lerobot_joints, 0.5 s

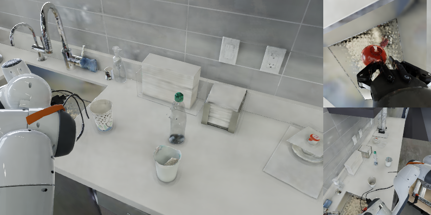R joints 47 59 26 -66 -32 122 -10, 359 683 116, 9 0 -100, -100 4 -9, 30. Camera 91 -242 950, 56 50 -66, 67 -74 0
{"j1.pos": 47.1, "j2.pos": 59.0, "j3.pos": 25.5, "j4.pos": -66.3, "j5.pos": -32.0, "j6.pos": 122.0, "j7.pos": -9.7, "grip.pos": 34}

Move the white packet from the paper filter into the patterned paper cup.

{"j1.pos": 42.3, "j2.pos": 43.0, "j3.pos": 29.3, "j4.pos": -73.6, "j5.pos": -27.3, "j6.pos": 113.3, "j7.pos": -13.4, "grip.pos": 34}
